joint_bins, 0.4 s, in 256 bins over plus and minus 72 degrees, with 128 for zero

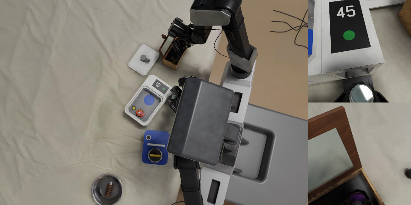R joints -9 101 -17 -30 -9 35, 246 -400 81, 25 -23 -94, -69 -73 0, 12. L joints -72 148 -106 22 32 -33, 200 -148 63, 34 -19 -92, -50 -87 0, 24. Camera 235 71 1062, 5 -17 -98, -96 -28 0

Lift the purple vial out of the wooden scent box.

126 109 118 154 129 127 0 128 128 128 128 128 128 29
